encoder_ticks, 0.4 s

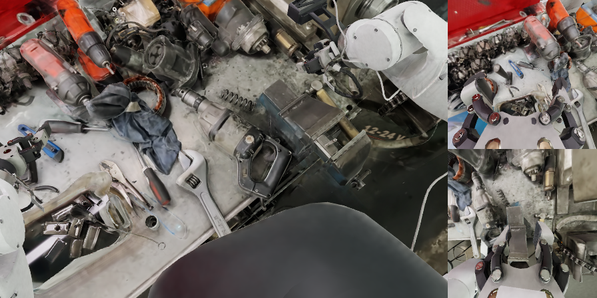R joints -14 -21 32 -99 -7 18 72, 505 -338 213, 46 17 -87, 19 -98 -8, 48. L joints 54 -69 -84 -113 66 9 -80, 559 253 272, 82 -10 -57, -12 -99 0, 120. Camera 164 7 941, 31 -13 -94, -40 -92 0
1885,1806,2410,922,1972,2248,2873,48,2665,1268,1097,762,2795,2155,1139,120

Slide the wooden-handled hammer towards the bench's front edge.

1887,1881,2369,949,2033,2167,2848,48,2665,1268,1097,762,2795,2155,1139,120
